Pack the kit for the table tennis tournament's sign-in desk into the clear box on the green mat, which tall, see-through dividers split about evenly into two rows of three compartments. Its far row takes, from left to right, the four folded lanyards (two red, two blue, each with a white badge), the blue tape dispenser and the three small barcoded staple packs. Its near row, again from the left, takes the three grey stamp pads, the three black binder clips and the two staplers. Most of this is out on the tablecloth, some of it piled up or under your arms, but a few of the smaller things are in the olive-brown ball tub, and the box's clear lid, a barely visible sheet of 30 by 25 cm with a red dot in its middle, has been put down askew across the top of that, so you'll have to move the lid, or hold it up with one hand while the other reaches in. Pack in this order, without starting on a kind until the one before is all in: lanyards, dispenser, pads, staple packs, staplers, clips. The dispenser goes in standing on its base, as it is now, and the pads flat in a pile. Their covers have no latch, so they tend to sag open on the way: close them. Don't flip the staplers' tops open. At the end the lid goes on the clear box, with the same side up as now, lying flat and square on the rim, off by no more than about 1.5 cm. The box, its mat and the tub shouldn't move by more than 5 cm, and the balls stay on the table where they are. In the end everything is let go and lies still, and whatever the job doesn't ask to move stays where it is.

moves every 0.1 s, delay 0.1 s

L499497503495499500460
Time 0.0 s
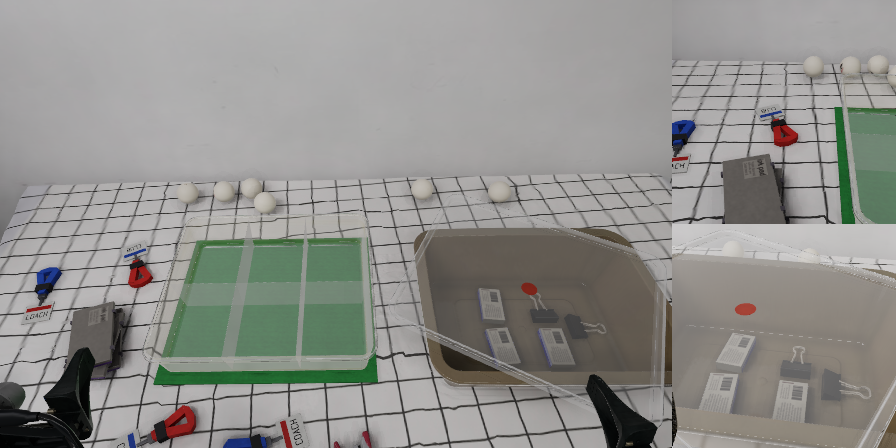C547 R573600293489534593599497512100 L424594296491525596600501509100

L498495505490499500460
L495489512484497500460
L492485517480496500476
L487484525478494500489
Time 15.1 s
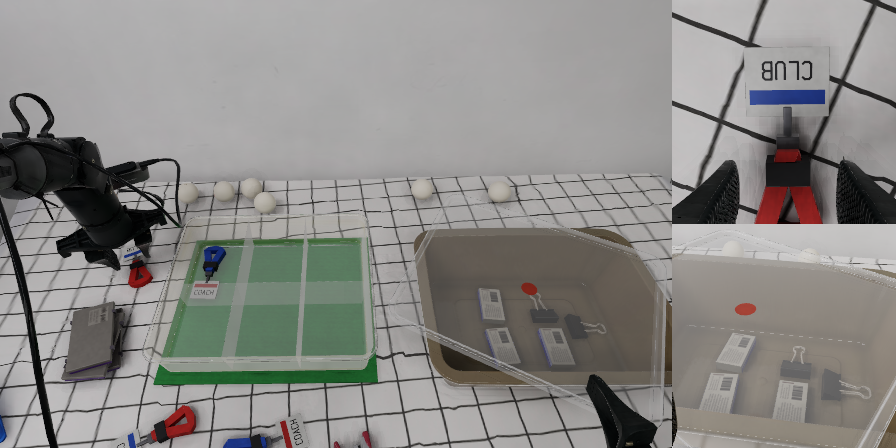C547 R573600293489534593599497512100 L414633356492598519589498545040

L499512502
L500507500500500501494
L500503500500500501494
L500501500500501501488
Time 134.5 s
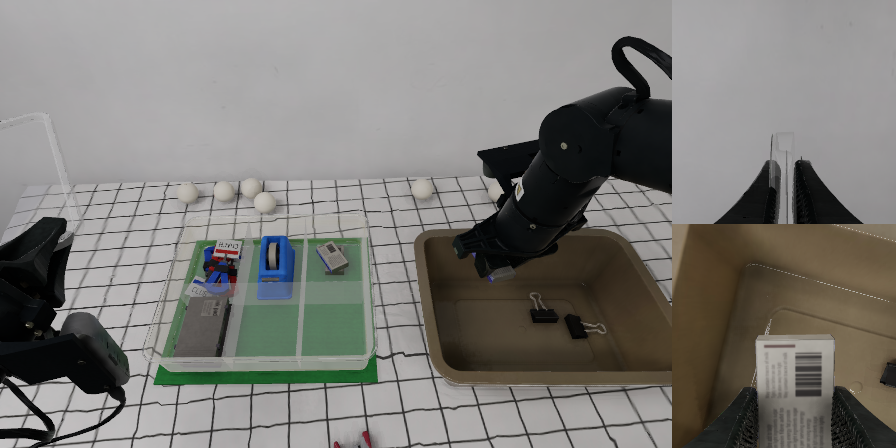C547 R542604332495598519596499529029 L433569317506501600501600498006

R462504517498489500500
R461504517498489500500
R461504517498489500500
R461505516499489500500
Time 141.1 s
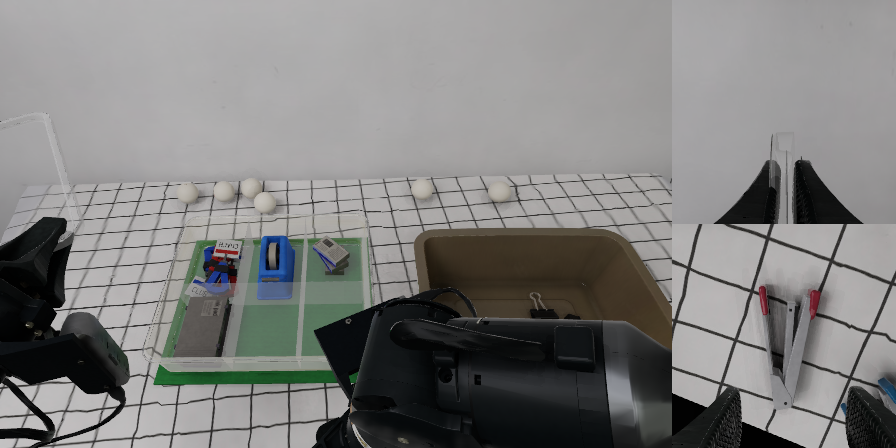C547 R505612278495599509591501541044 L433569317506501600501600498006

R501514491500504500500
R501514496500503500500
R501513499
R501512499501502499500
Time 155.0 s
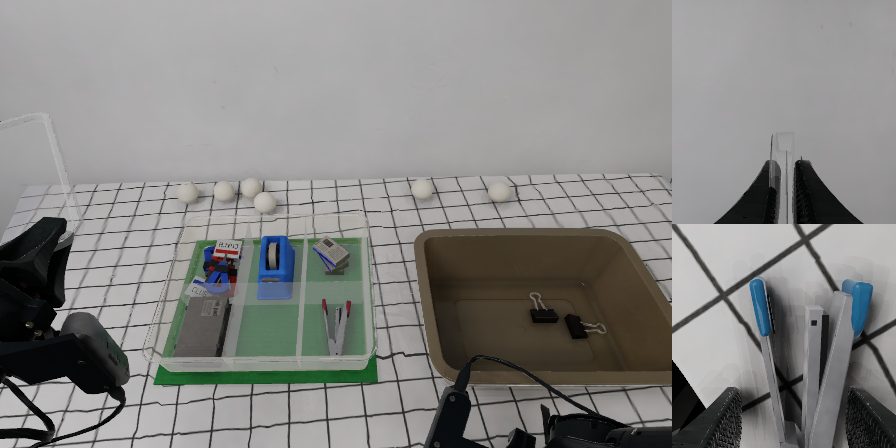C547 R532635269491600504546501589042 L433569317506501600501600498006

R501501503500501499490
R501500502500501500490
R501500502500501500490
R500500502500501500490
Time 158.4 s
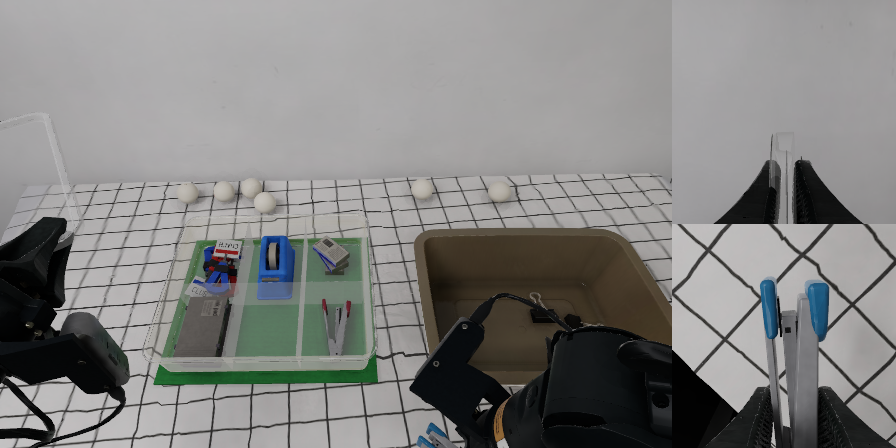C547 R527613278491599507569501572018 L433569317506502600501600498006

R483494528499515498500
R482498531499515498500
R481499533499516498500
R481501532499515498500
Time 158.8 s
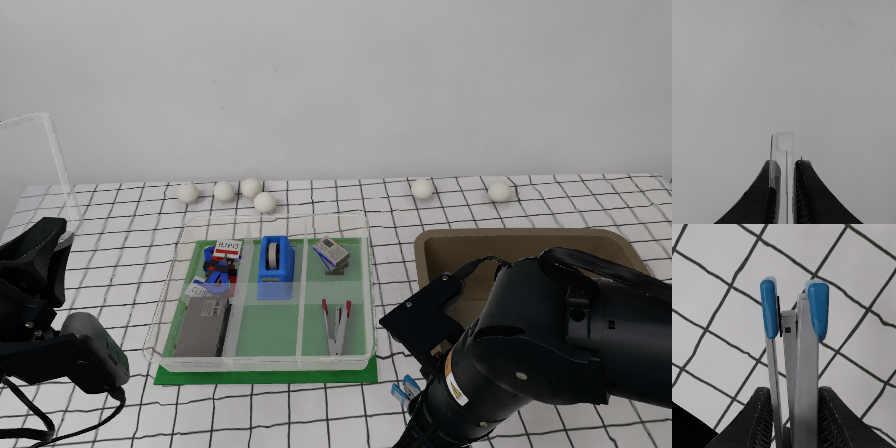C547 R519610288493599507581502558018 L433569317506502600501600498006

R481502533500515498500
R480503534500516498500
R482503533500515498500
R481503534500515498500
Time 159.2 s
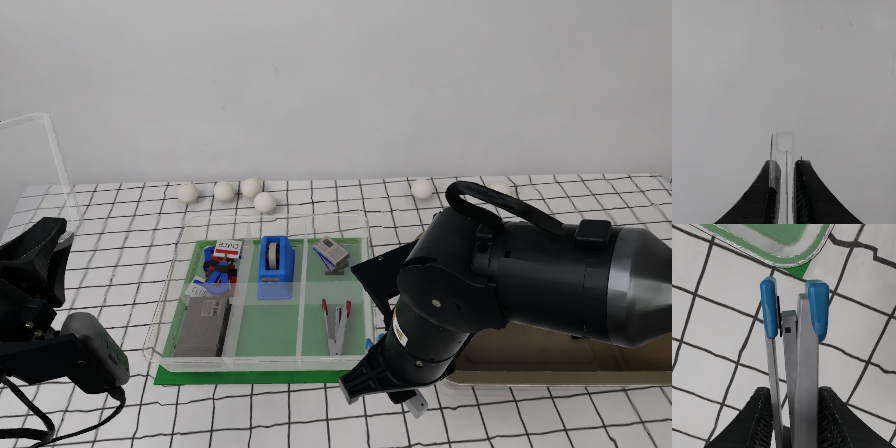C547 R512610299494600508591502542018 L433569317506502600501600498006

R481504535500516498500
R482505533500515498500
R482507533501516499500
R481509535502516500500
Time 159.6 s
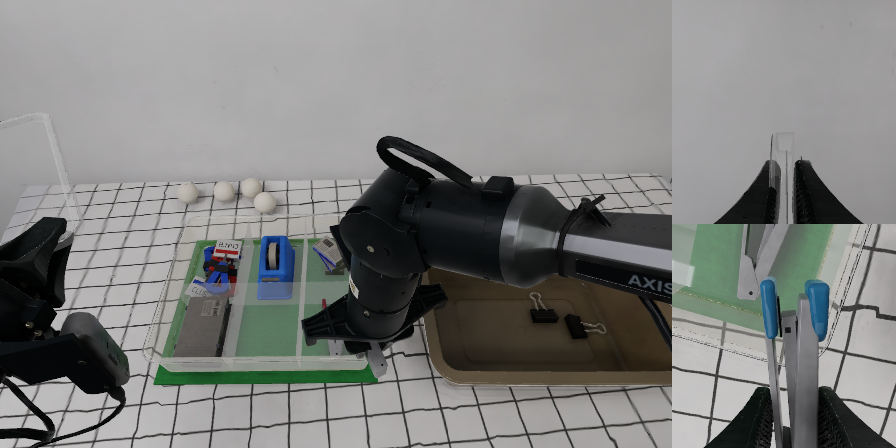C547 R504610310495600509597502525018 L433569317506502600501600498006

R483509532502515500500
R485519529501515499500
R487528526500515498500
R492526518499511498500
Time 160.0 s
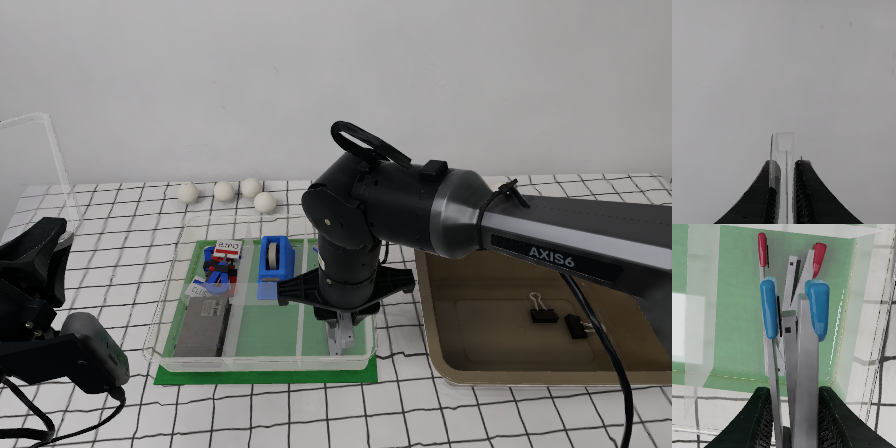C547 R498615319496599511600504508018 L433569317506502600501600498006

R497530511499506497500
R500532506
R501530504
R501526504
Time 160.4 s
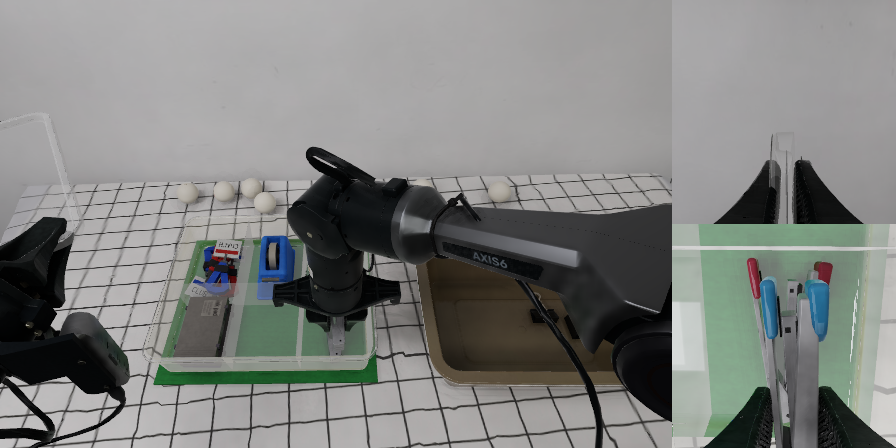C547 R497624321499600509600501502018 L433569317506502600501600498006

R502518503501499499517
R502512502501499499517
R503500502501499499509
R503490501
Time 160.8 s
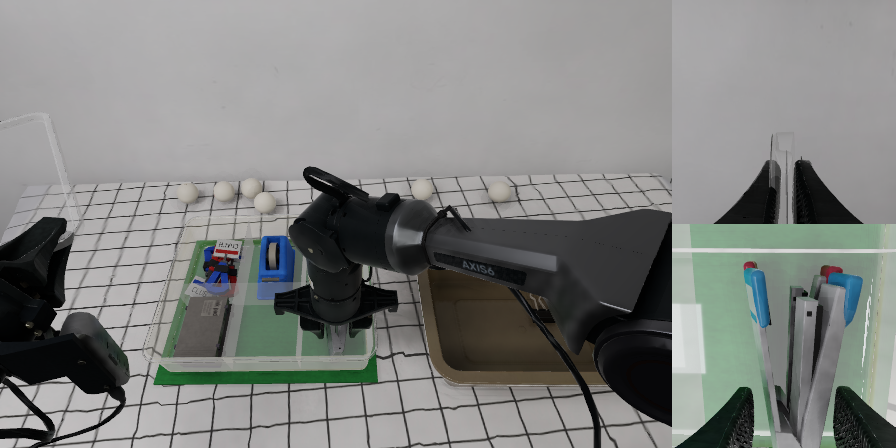C547 R497626321498600509600502502034 L433569317506502600501600498006

R504476501502499500500
R503462502505499503500
R503453501507499506500
R502451501508499507500
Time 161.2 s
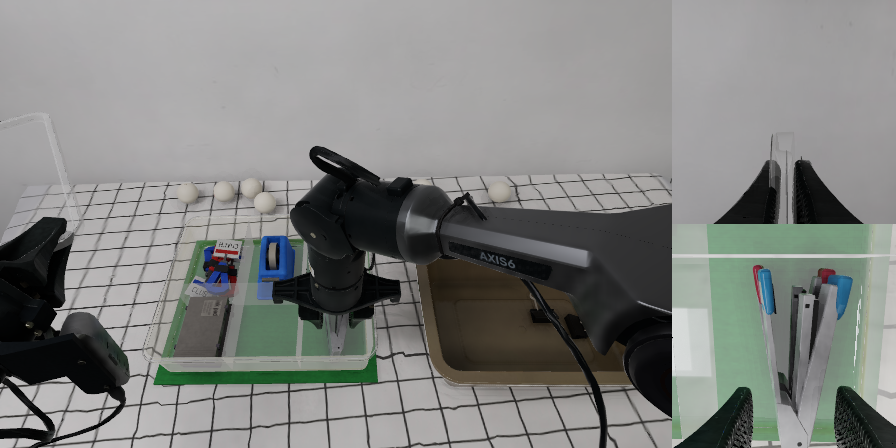C547 R496616322494599513600506502034 L433569317506502600501600498006

R503469500505499504500
R504488499
R504501499
R504504500
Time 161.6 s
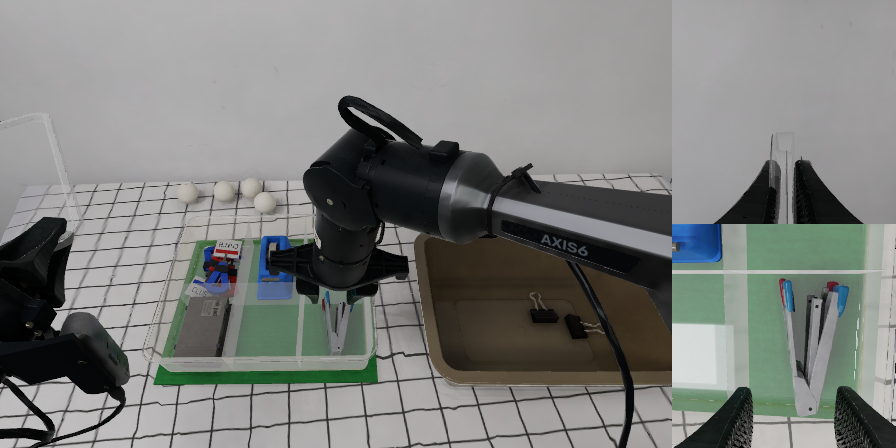C547 R496607322488598518599511502034 L433569317506502600501600498006

R504504500
R503503500
R503503500
R502502500
hold
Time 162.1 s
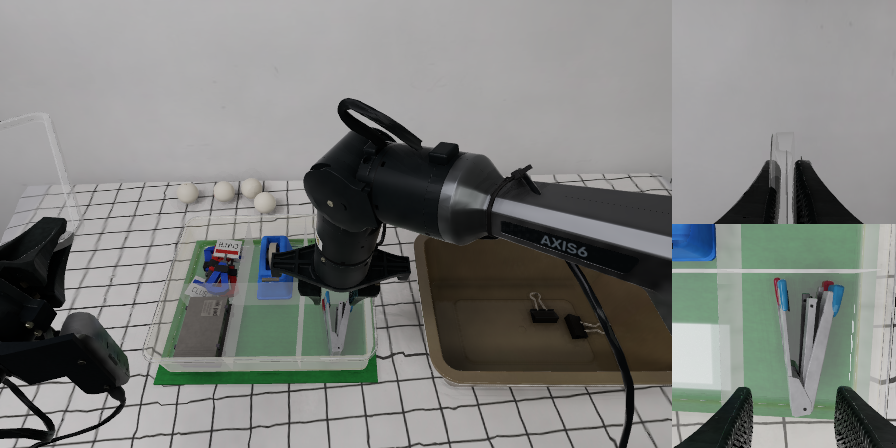C547 R497608322490598517599510503034 L433569317506502600501600498006

hold
hold
hold
R505493500500497499516
R511486500500493499516
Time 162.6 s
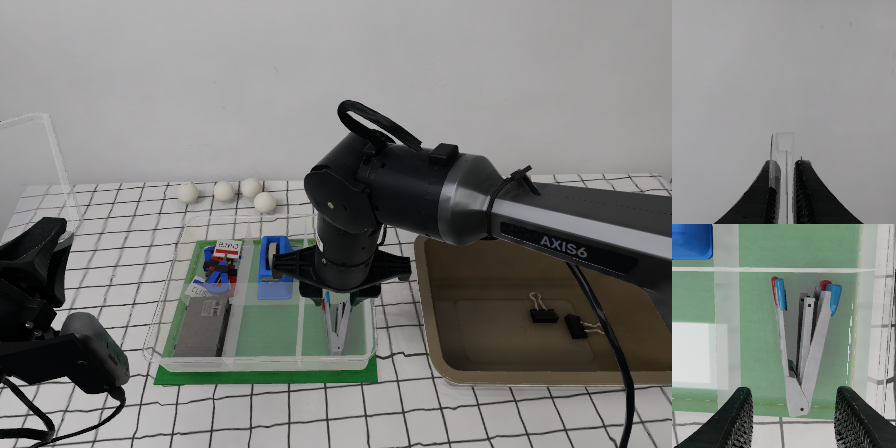C547 R497608322490598517599509504042 L433569317506502600501600498006

R525485501500487498508
R536487501501483499500
R529493500500485499500
R530496500500484499500
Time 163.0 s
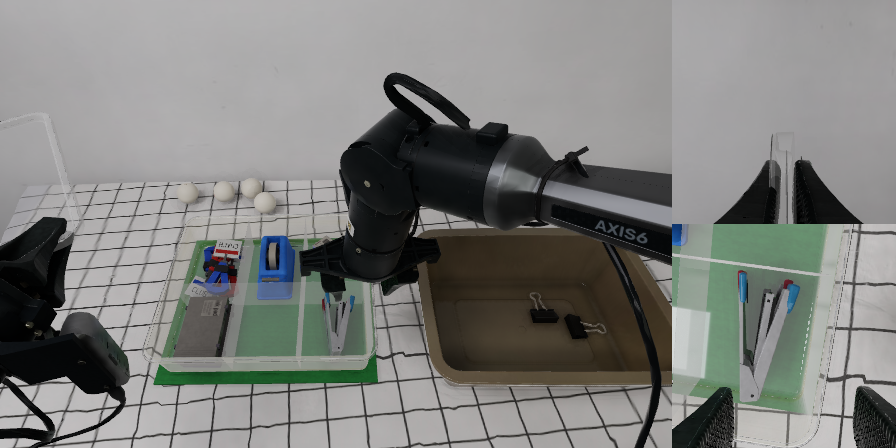C547 R508604322492599515598505519050 L433569317506502600501600498006

R531496502500482500500
R526497501501485501500
R528497502501484502500
R531497502501482502500
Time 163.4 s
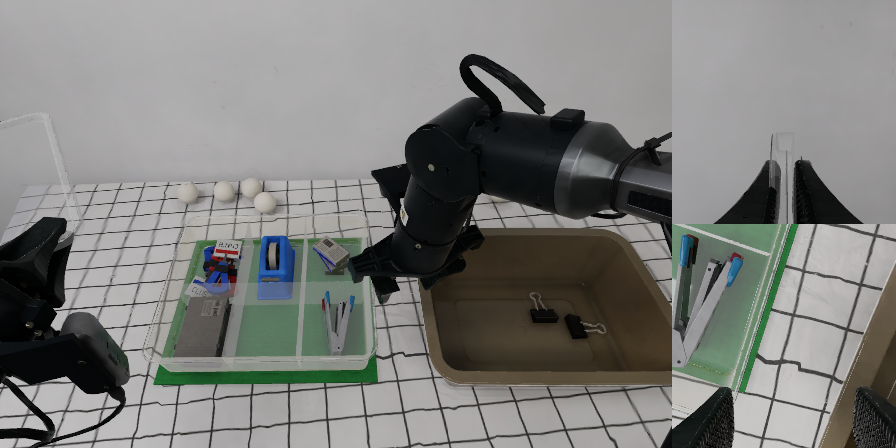C547 R519604322492599513593503536050 L433569317506502600501600498006

R525497503501484502500
R527497503502484501500
R530497503502482501500
R526497503502484501500
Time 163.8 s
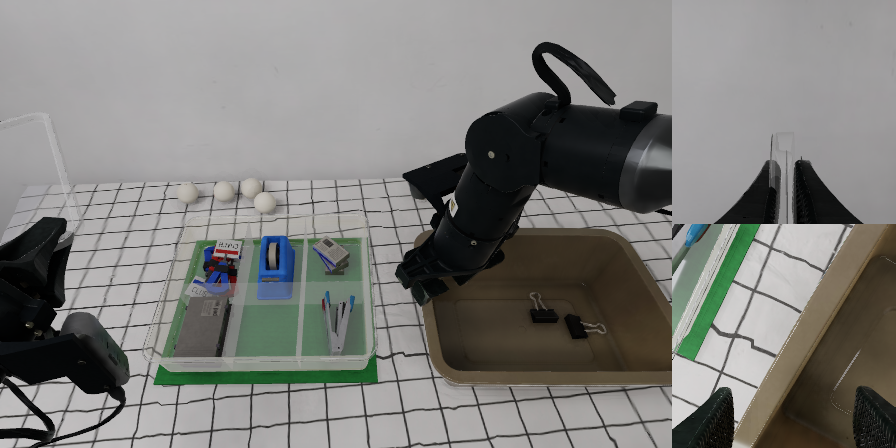C547 R530604322490599510584503554050 L433569317506502600501600498006

R528497503502484502500
R531498503502482502500
R526498502502484502500
R528498503502483501500
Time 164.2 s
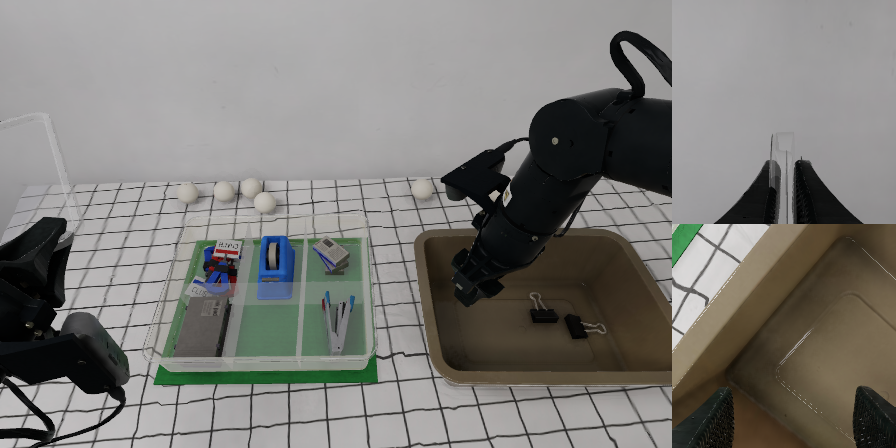C547 R541604323488599508572503569050 L433569317506502600501600498006

R532497503502482501500
R527497502501485501500
R529498500501484501500
R532499499501482501500
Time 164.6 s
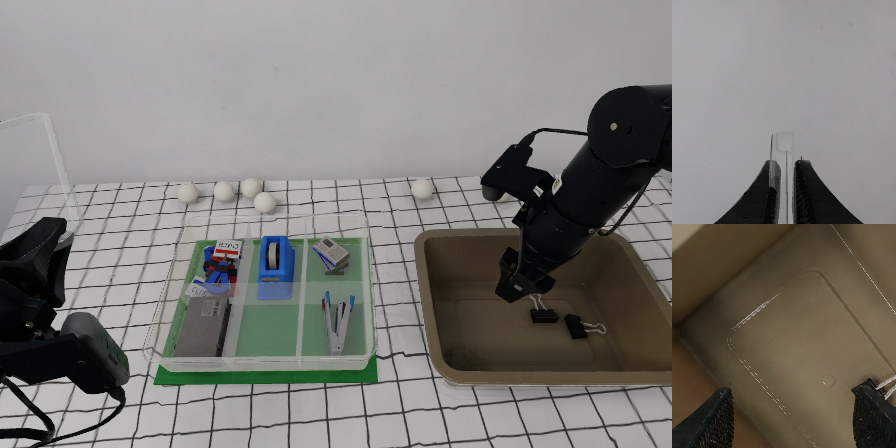C547 R552604324487599508559502581050 L433569317506502600501600498006

R527499500501484502500
R529500500501483502500
R532501500501482502500
R527501500501484501500
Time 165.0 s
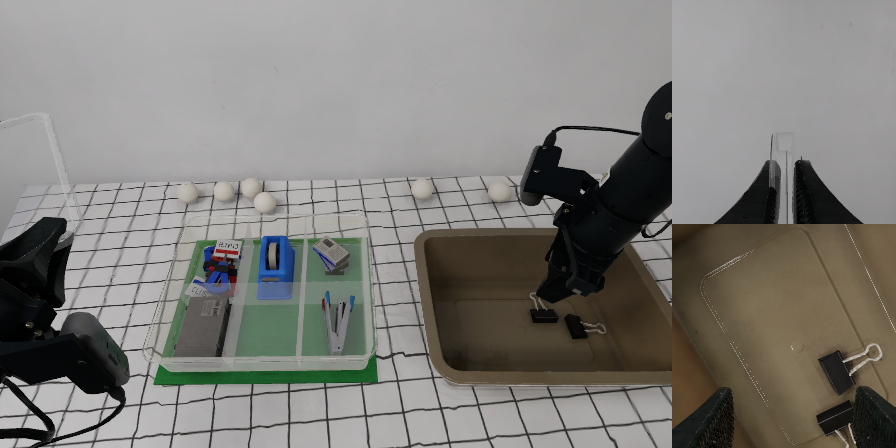C547 R563604325485599506542501591050 L433569317506502600501600498006

R528505500501483501500
R531510501500482502500
R526510501500484502500
R521516501500485502500
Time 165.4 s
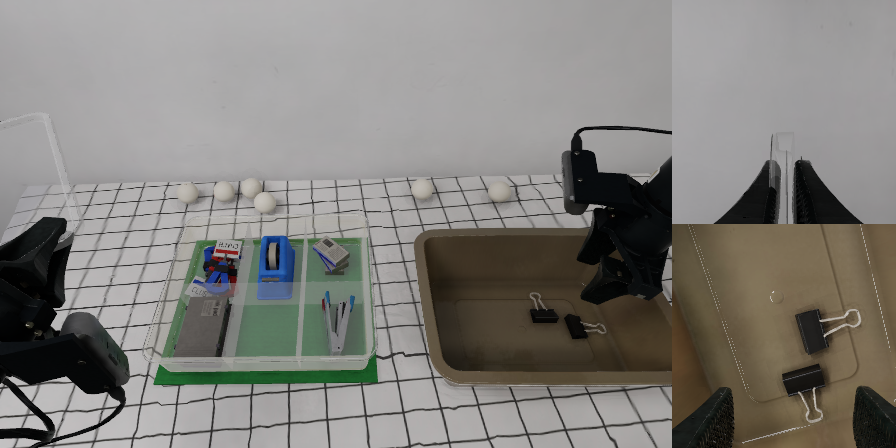C547 R575606324484599504524500597050 L433569317506502600501600498006

R516519502500485502500
R514522502500486503500
R509518502501490502500
R503517503501494502500
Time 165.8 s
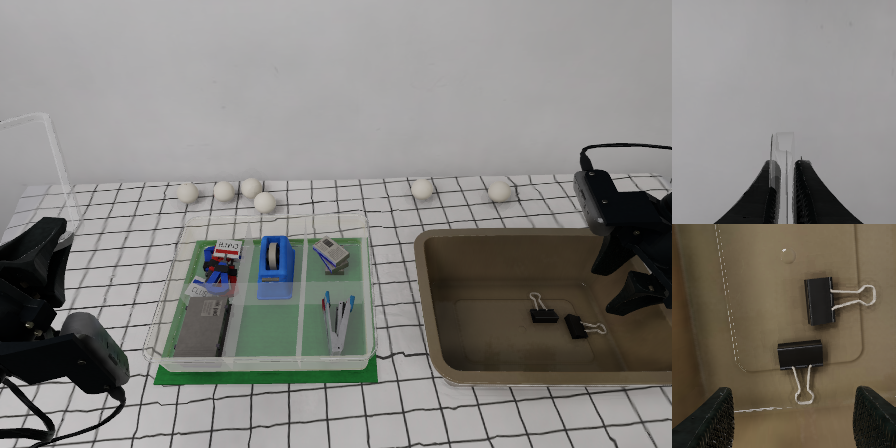C547 R580611323483598500508501600050 L433569317506502600501600498006

R499515504501498502500
R498515504
R498514503
R498512503501500502500
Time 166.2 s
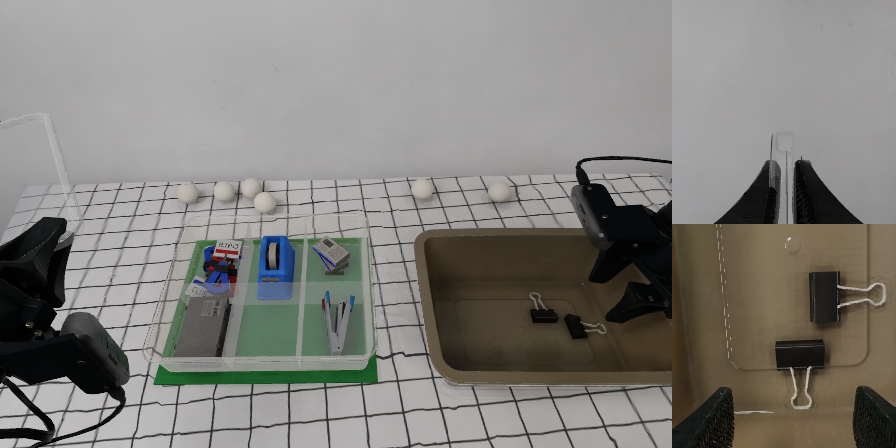C547 R580615324482598500505501600050 L433569317506502600501600498006

R498512503
R498511503
R498511503
R498508503
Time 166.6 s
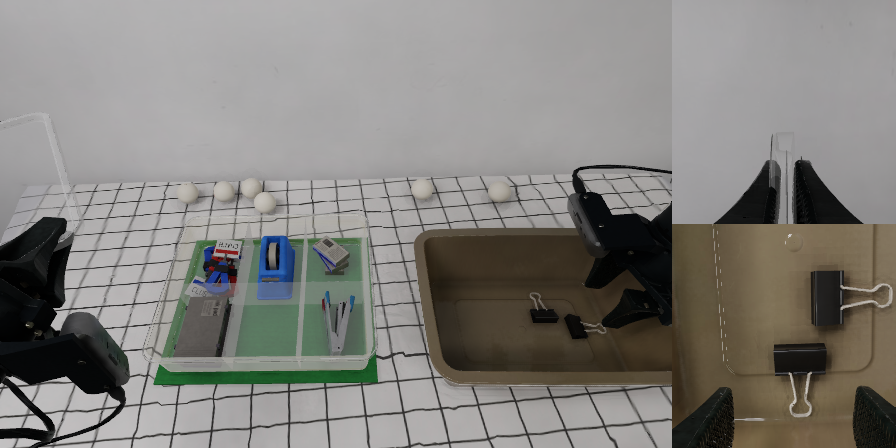C547 R581618324482598500504500600050 L433569317506502600501600498006

R497505503
R497503503
R497503502
R497503502
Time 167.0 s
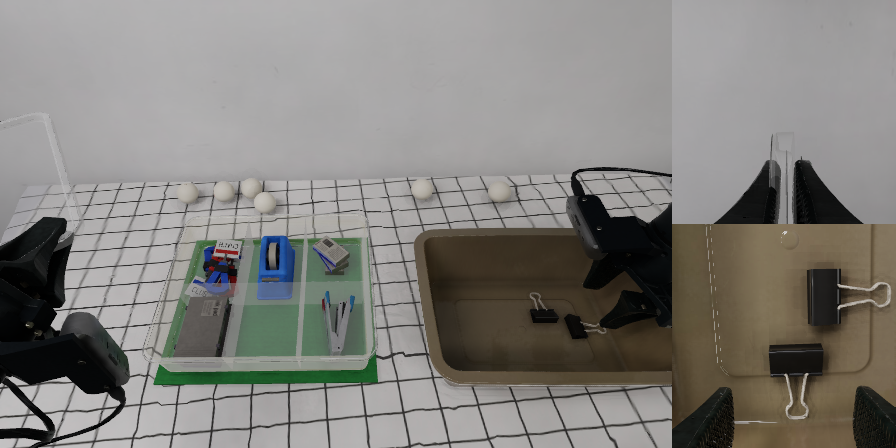C547 R581619324482598501504500600050 L433569317506502600501600498006

R497503502
R498502502
R499501501
hold
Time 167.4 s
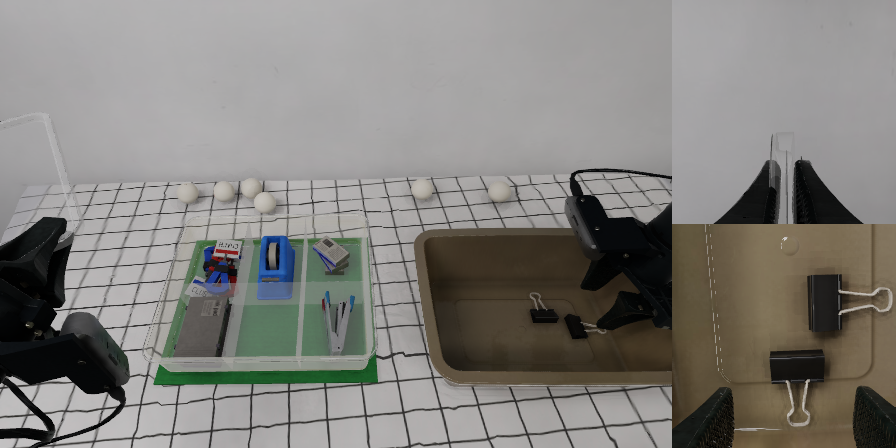C547 R580619324481598501505500600050 L433569317506502600501600498006

hold
hold
R498509502500499500500
R496517503
R496526503500497500500
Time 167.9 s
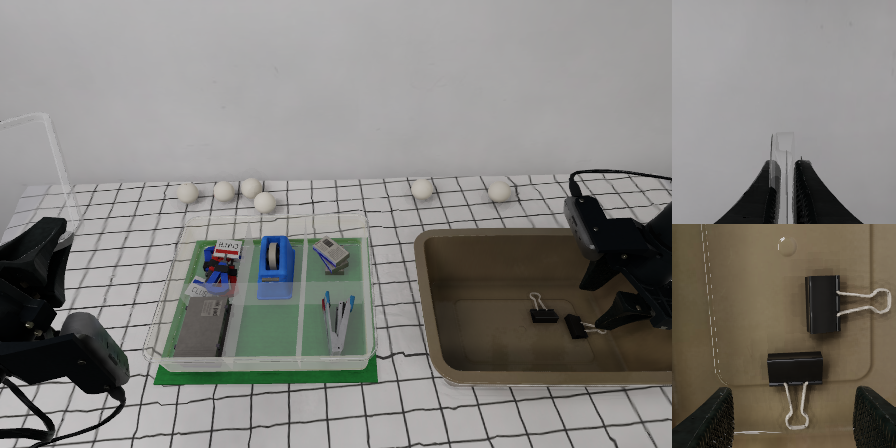C547 R580622325480598501505500600050 L433569317506502600501600498006

R496530503500496500500
R496528502500496500500
R497524502
R498517501
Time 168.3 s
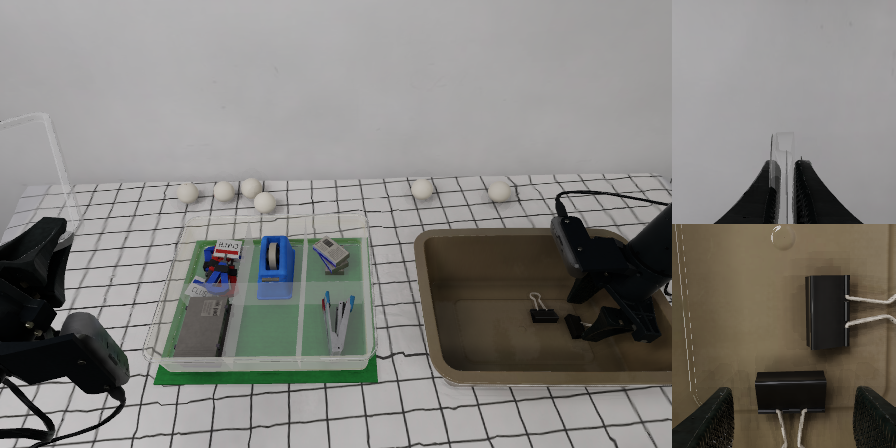C547 R580631326480598501503500600050 L433569317506502600501600498006

R498513500
R498507500500499500494
R498503500500499499494
R498501500500499499488
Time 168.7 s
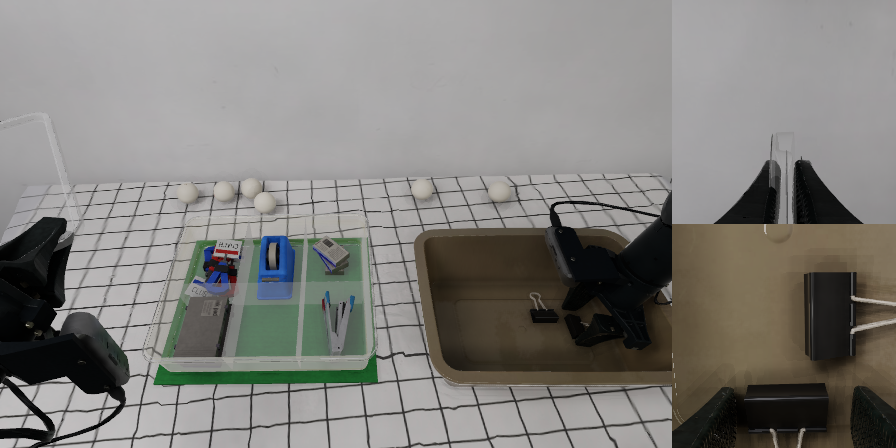C547 R580634326480598501503500600045 L433569317506502600501600498006

R498500500500499500488
R499500499500499500488
R499500499500499500488
R498500499500499500488
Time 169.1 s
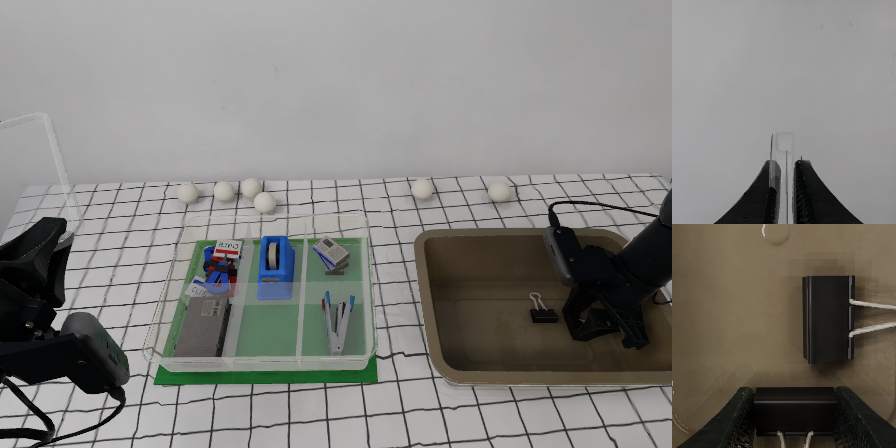C547 R579634326481598501503500600032 L433569317506502600501600498006

R499500499500499500488
R499500499500499500494
R499500499500499500494
R499492499500499500494
